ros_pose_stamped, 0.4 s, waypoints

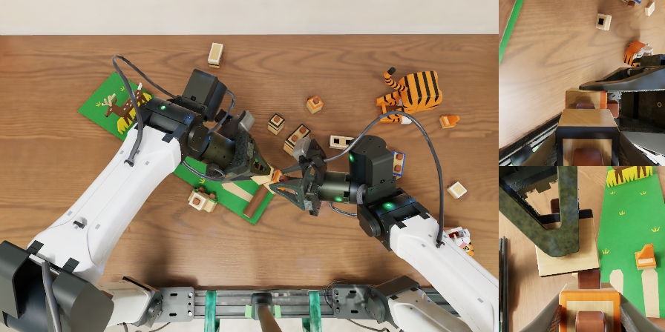R 239 -28 184, 22 90 -38, 85 -36 -37, 31. L 248 10 213, -14 -71 -69, 4 -70 71, 31. Camera 65 33 784, 33 -1 -95, -1 -100 0
right_pose: {position: {x: 0.2387, y: -0.0277, z: 0.1837}, orientation: {x: -0.744, y: -0.369, z: -0.358, w: 0.427}}
right_gripper: {position: 0.0310}
left_pose: {position: {x: 0.2483, y: 0.0099, z: 0.2130}, orientation: {x: 0.919, y: -0.010, z: -0.073, w: 0.386}}
left_gripper: {position: 0.0310}

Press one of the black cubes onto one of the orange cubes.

right_pose: {position: {x: 0.2439, y: -0.0270, z: 0.1929}, orientation: {x: -0.737, y: -0.374, z: -0.373, w: 0.421}}
right_gripper: {position: 0.0000}
left_pose: {position: {x: 0.2527, y: 0.0031, z: 0.2093}, orientation: {x: 0.936, y: -0.042, z: -0.067, w: 0.343}}
left_gripper: {position: 0.0000}
